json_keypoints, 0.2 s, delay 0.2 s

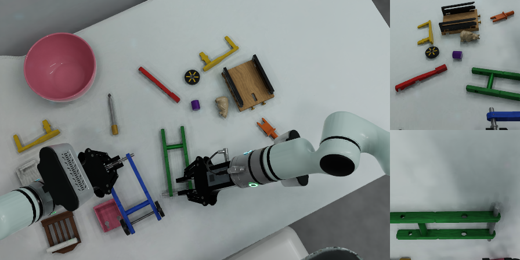R 272 5 68, 25 66 -71, -94 34 -1, 17. L 369 101 82, 15 -64 -75, -98 1 -21, 8. Camera 171 35 949, 21 -11 -97, -47 -88 0
{"right": {"points": [242.0, -74.8, 152.9, 289.0, -1.7, 68.0, 254.0, 10.8, 67.6]}, "left": {"points": [350.7, 177.7, 172.4, 355.2, 100.9, 79.3, 382.2, 100.5, 85.0]}}

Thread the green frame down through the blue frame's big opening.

{"right": {"points": [237.1, -79.2, 145.3, 284.3, -5.7, 60.8, 248.7, 6.9, 60.4]}, "left": {"points": [350.5, 177.5, 172.5, 358.9, 100.8, 80.1, 378.5, 100.6, 84.2]}}
